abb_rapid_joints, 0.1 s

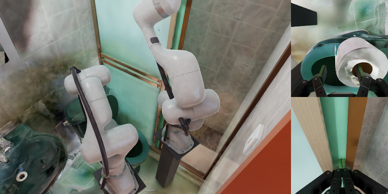R joints -39 -61 20 -106 -32 97 41, 203 -338 827, 24 -91 -35, -97 -26 1, 0. L joints -9 55 -11 -145 -21 196 -93, 299 109 -194, -9 -3 -100, 99 11 -9, 75. Camera -431 428 1137, 51 -46 -73, -63 -78 5
T_ROB_R: MoveAbsJ [-39.2,-60.8,19.5,-106.0,-31.9,97.1,41.1], vmax, fine, tool0;
T_ROB_R: g_MoveTo 0.0;
T_ROB_L: MoveAbsJ [-8.9,54.5,-10.8,-144.8,-20.6,195.8,-92.9], vmax, fine, tool0;
T_ROB_L: g_MoveTo 75.2;

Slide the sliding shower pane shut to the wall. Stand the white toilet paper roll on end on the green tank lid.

T_ROB_R: MoveAbsJ [-40.8,-60.8,19.1,-105.9,-33.0,96.4,42.0], vmax, fine, tool0;
T_ROB_L: MoveAbsJ [-8.0,57.2,-10.9,-143.1,-18.9,197.8,-91.4], vmax, fine, tool0;
T_ROB_L: g_MoveTo 53.9;
